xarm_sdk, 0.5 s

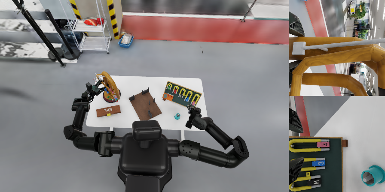R 406 -414 207, 63 -27 -73, 39 92 0, 55. L 606 378 246, 80 -58 -18, -59 -81 0, 49. Camera -147 -10 1415, 47 3 -88, 5 -100 -1
right.set_servo_cartesian([406.0, -413.7, 206.8, 179.8, 43.5, 156.9])
right.set_gripper_position(482)
left.set_servo_cartesian([605.8, 378.4, 246.0, -179.4, -79.6, -36.7])
left.set_gripper_position(436)

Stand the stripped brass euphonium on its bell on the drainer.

right.set_servo_cartesian([405.8, -413.9, 206.5, 179.7, 43.5, 156.9])
right.set_gripper_position(483)
left.set_servo_cartesian([602.2, 383.0, 234.6, -179.0, -79.9, -37.0])
left.set_gripper_position(217)
